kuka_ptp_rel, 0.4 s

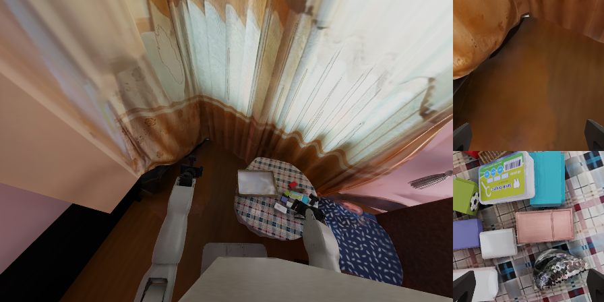R joints 22 0 -18 102 -33 -50 -28, 360 -408 108, 37 -23 -90, -58 -81 -3, 89. L joints -6 10 -1 -96 -1 41 1, 588 289 218, 76 7 -65, -5 -99 -17, 89. Torso joints -275. Base. Camera 162 60 966, 60 1 -80, 1 -100 0

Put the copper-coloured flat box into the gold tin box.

R: PTP_REL {A1 0.16, A2 -3.77, A3 2.56, A4 -2.10, A5 -5.22, A6 2.77, A7 -3.30}
R: GRIP(89.2)
L: GRIP(89.8)
